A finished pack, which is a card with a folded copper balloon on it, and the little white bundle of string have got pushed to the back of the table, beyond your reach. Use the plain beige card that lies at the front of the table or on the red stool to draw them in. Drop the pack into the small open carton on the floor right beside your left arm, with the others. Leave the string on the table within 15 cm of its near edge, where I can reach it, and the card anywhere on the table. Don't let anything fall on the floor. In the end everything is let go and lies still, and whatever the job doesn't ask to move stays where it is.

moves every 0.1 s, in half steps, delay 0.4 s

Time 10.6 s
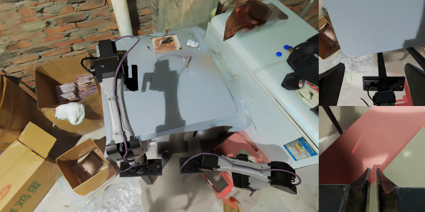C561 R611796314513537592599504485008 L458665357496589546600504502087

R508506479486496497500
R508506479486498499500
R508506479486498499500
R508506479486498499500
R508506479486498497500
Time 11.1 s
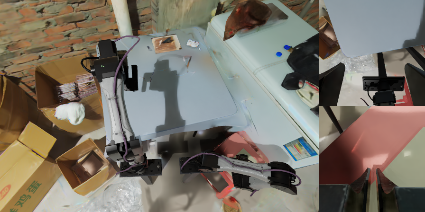C561 R610796314512537592599504485008 L458665357496589546600504502087

R508506479486498497500
R508506479486498497500
R508506479486498497500
R509504487486498497500
R510500497486498497500
R513484505486498497500
R517470512487498495500
R519448508489498495500
R521426506
R522408496506504495500
R519400490512504497500
R508406481519510508506
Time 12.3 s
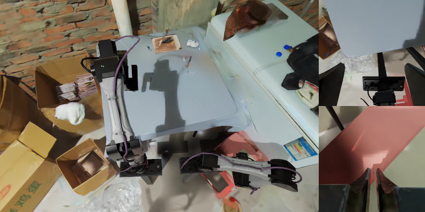C561 R610796314510544589599503487008 L458665357496589546600504502087

R493412473524518520506
R488422459530532535509
R499424450533542543505
R506428443535552551507
R506430441536560559505
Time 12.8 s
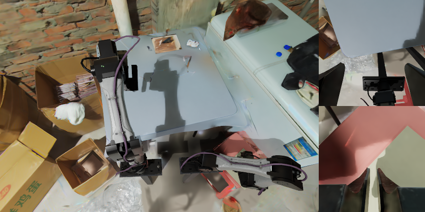C561 R614787308512550585599502485012 L458665357496589546600504502087

R502436445539566566507
R505442447541570568500
R509448449541572570506
R511454449541572570500
R511462453541574570506
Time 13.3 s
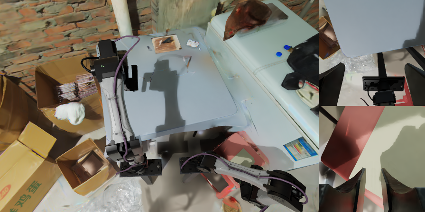C561 R613784293524548584586529458023 L458665357496589546600504502087

R509468455541574568500
R509480455543574566506
R517490450543574562500
R519504452548570555507
R514510460553566549505
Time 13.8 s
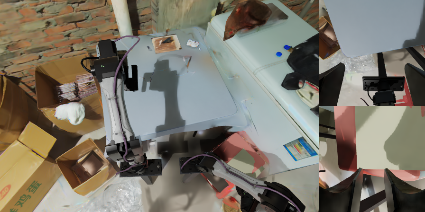C561 R612783279539552576541564435032 L458665357496589546600504502087

R513514473556554535507
R512510483557546522505
R514506497557532506507
R515498511558522494505
R520488522554516482507
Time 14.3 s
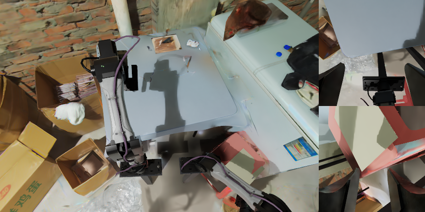C561 R613790266548557566485580442042 L458665357496589546600504502087

R523478528552512477500
R526468534546510475506
R529464531540510478500
R534452539534512480500
R542448542528512483500
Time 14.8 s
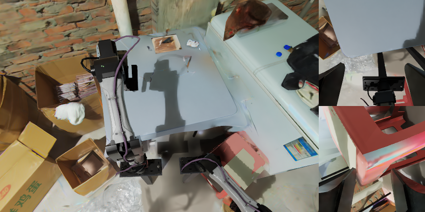C561 R613803262553550569471587460052 L458665357496589546600504502087

R549446547527512485500
R555448549523512486500
R558448534520512484500
R562444518516514482500
R562442512516512480500
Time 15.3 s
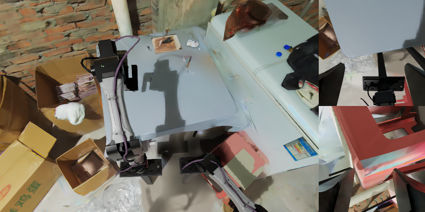C561 R614806265555541573475591468057 L458665357496589546600504502087

R560442512514508476500
R554442513514506476500
R550442513514506476500
R545442511514504476500
R541442510516504476500
